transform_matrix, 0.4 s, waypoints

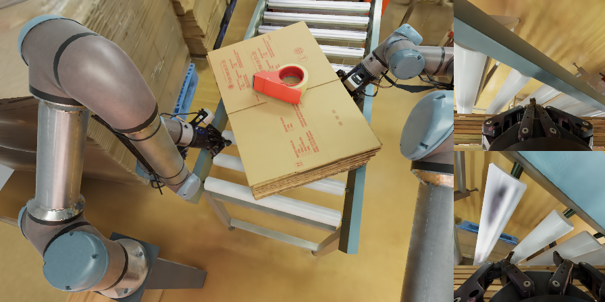R 728 -79 799, -32 57 -76, -85 -52 -3, 87. L 485 245 801, 37 -57 -73, 85 53 2, 0. Camera 70 -5 1616, 41 26 -87, 29 -95 -15
right matrix: 0.413 -0.853 -0.320 0.728 -0.639 -0.522 0.566 -0.079 -0.649 -0.029 -0.760 0.799; gripper: 0.087
left matrix: -0.372 0.850 0.372 0.485 0.630 0.526 -0.572 0.245 -0.682 0.022 -0.731 0.801; gripper: 0.000

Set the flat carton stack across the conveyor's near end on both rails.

right matrix: 0.408 -0.853 -0.326 0.722 -0.639 -0.522 0.565 -0.070 -0.652 -0.023 -0.758 0.788
left matrix: -0.380 0.844 0.378 0.491 0.625 0.536 -0.568 0.237 -0.682 0.020 -0.731 0.791
